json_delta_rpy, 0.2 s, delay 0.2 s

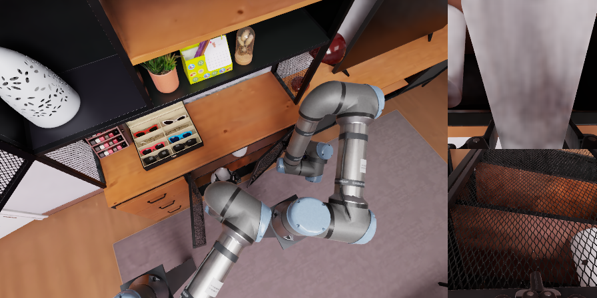R 374 -578 -521, 61 12 -78, -20 98 -1, 0. L 363 -168 -497, 95 -1 -31, 1 100 0, 70. Camera 53 -28 644, 35 -17 -92, -44 -90 0

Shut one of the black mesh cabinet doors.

{"right": {"position": {"x": 7.9, "y": 4.8, "z": 0.8}, "rotation": {"roll": 0.2, "pitch": -1.1, "yaw": 0.0}, "grip": 0.01}, "left": {"position": {"x": 0.9, "y": -1.3, "z": -11.8}, "rotation": {"roll": -0.1, "pitch": 0.0, "yaw": 0.4}, "grip": 0.34}}
